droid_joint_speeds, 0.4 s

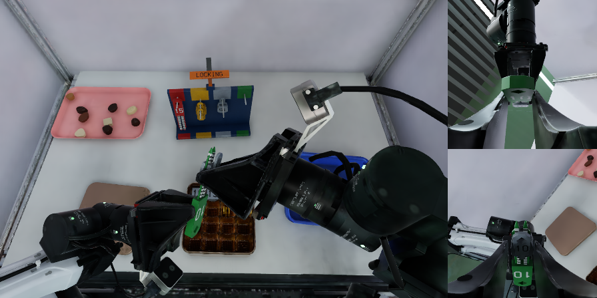R joints 54 56 68 -14 -4 43, 170 -9 432, 52 85 -4, 61 -40 -68, 23. L joints -45 67 23 79 53 104, 129 21 378, -21 -91 35, 61 -41 -68, 26. Camera 27 -23 737, 49 1 -87, 1 -100 0

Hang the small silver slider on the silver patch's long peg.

[-0.35, 0.21, 0.42, -0.19, -0.33, -0.01, 0.80, 0.00, 0.00, 0.00, 0.00, 0.00, 0.01, 1.00]
